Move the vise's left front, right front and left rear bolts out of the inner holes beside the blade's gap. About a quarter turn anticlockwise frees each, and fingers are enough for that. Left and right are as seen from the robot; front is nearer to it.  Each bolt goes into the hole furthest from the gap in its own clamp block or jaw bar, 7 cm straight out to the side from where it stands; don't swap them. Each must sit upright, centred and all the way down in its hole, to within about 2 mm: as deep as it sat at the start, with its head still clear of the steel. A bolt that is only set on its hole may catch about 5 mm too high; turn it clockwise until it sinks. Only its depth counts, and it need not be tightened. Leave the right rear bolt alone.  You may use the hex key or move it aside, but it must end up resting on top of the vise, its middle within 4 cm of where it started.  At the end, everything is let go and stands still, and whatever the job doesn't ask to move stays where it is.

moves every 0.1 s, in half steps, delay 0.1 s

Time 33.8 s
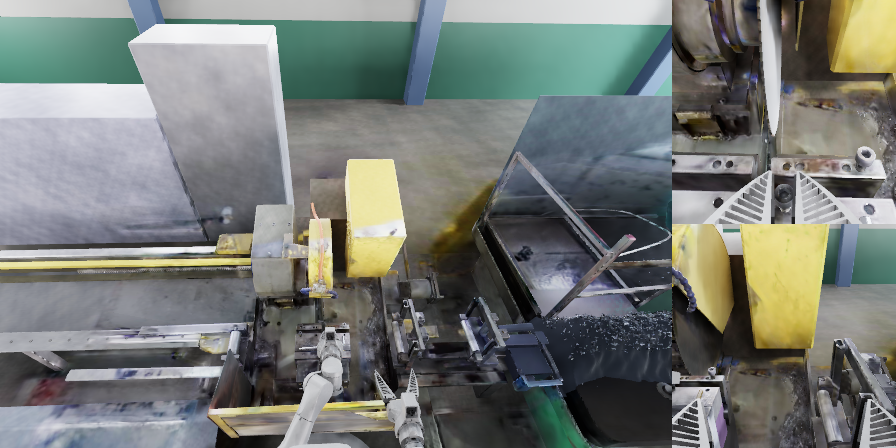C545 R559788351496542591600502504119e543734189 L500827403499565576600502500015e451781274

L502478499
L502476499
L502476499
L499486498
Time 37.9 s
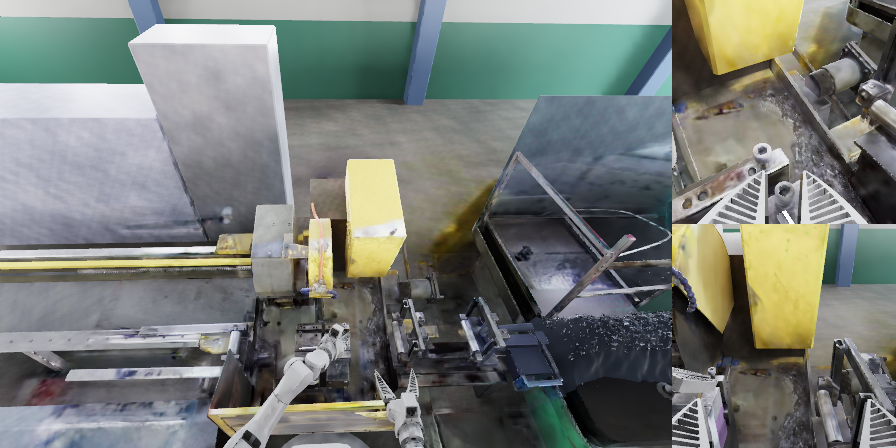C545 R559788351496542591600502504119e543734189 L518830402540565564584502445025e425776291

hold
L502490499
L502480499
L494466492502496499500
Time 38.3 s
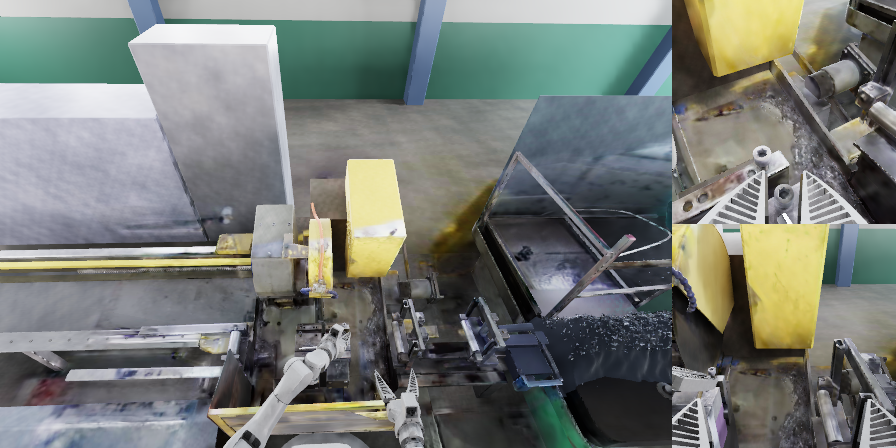C545 R559788351496542591600502504119e543734189 L518828402541565564584502445025e425776289

L485456483505494497500
L472464463504492496500
L459476449505492497500
L455482442504492498500
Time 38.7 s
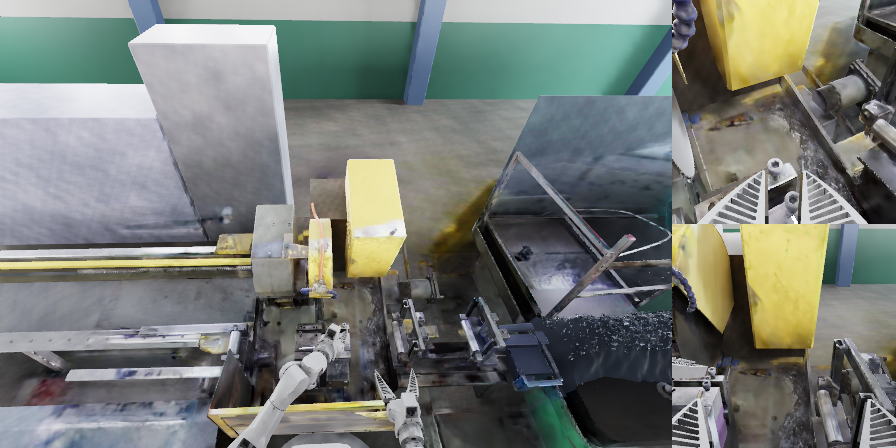C545 R559788351496542591600502504119e543734189 L513819398539561569586502450025e423778282

L450490442504490498520
L447498439505490497520e454504422
L446500442505490497512e449498421
L465504462
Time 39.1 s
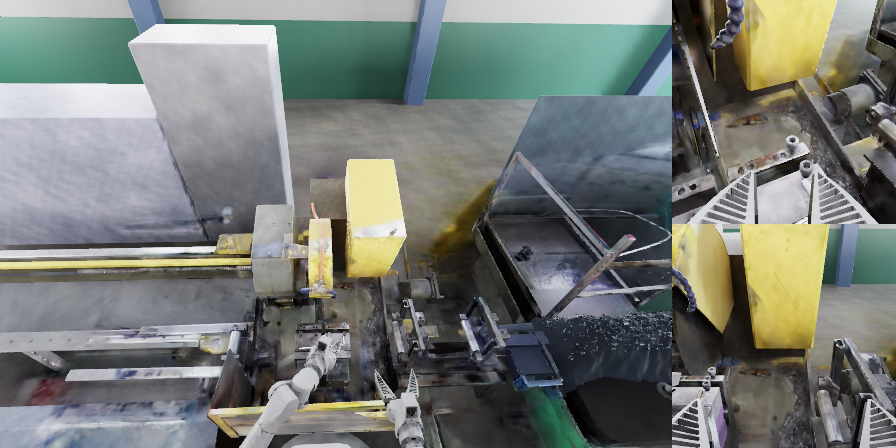C545 R559788351496542591600502504119e543734189 L503816388535557575590503456043e417780269

L472506467502496499500
L470502468504494498500
L466504468504494500500
L469504473504496500500
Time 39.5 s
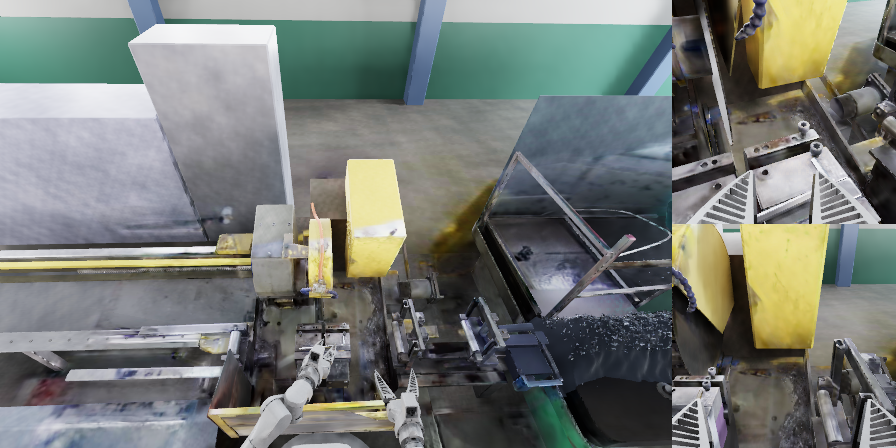C545 R559788351496542591600502504119e543734189 L499816382533555577591502459044e412779260

L473504478503496501500
L484504486
L487502491
L485500492503496501500
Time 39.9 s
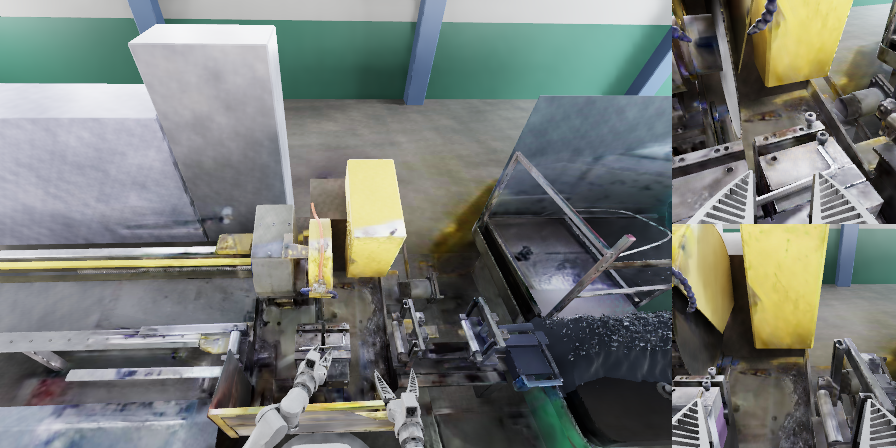C545 R559788351496542591600502504119e543734189 L496816379533554578592502460044e409777255

L485500492
L487502491
L487502493
L489502492503498501500
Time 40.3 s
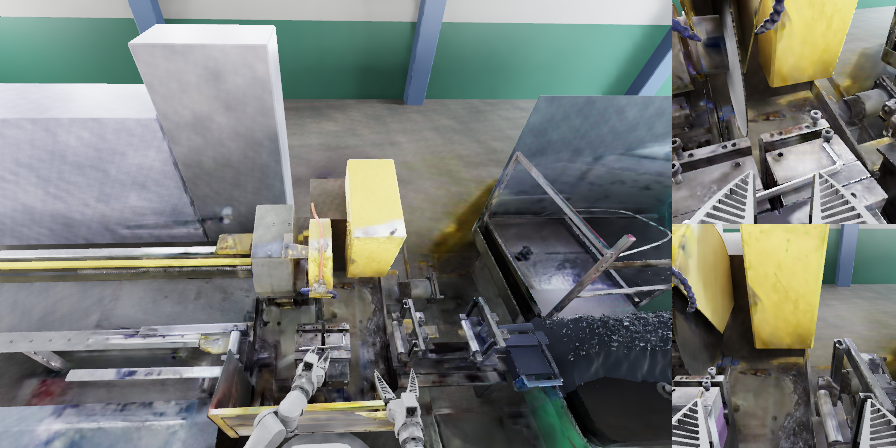C545 R559788351496542591600502504119e543734189 L494816377531553579592503461044e408777252

L489500492
L492500493
L493500499
L494500501
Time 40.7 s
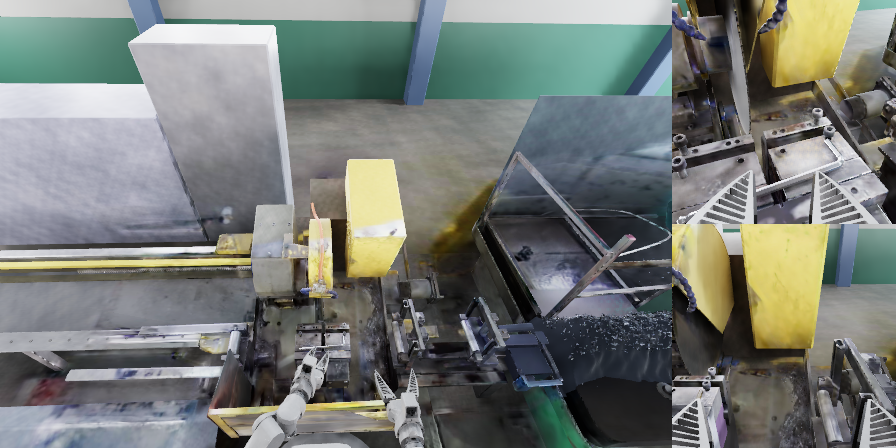C545 R559788351496542591600502504119e543734189 L493816376531553579592503462044e407776251

hold
hold
hold
hold
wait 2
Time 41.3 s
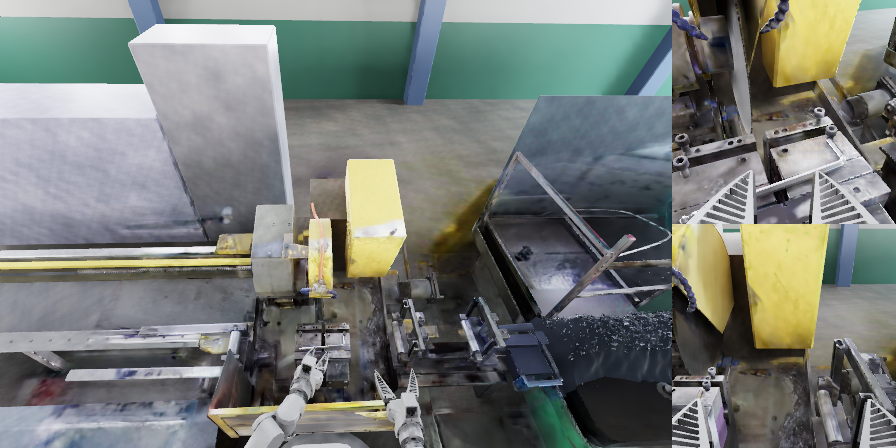C545 R559788351496542591600502504119e543734189 L492816376531553579592503462044e406776250

hold
hold
hold
hold
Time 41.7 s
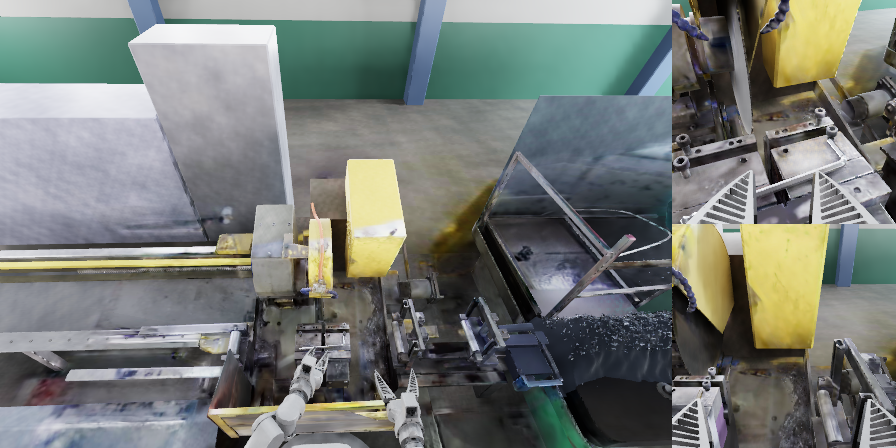C545 R559788351496542591600502504119e543734189 L492816376531553579592503462044e406776250

hold
hold
hold
hold
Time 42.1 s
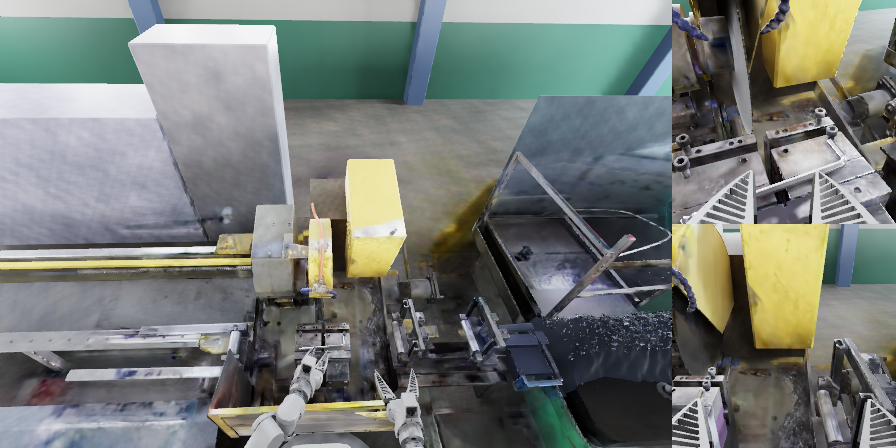C545 R559788351496542591600502504119e543734189 L492816376531553579592503462044e406776250

hold
hold
hold
hold
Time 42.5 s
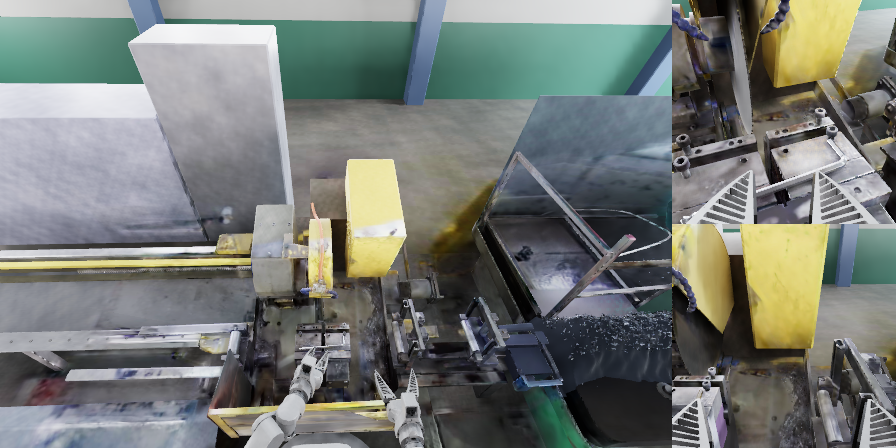C545 R559788351496542591600502504119e543734189 L492816376531553579592503462044e406776250

done
